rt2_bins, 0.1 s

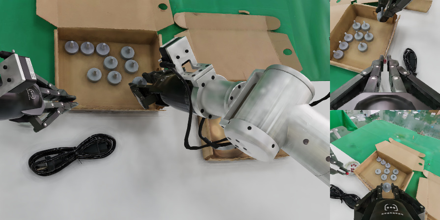R 441 21 88, 43 28 -86, 55 -83 1, 31. L 394 176 114, 18 -69 -70, -97 -26 0, 7. Camera 141 210 865, 28 -28 -92, -11 -96 26

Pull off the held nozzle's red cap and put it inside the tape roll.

0 136 127 123 129 127 102 255 132 140 124 127 128 143 255
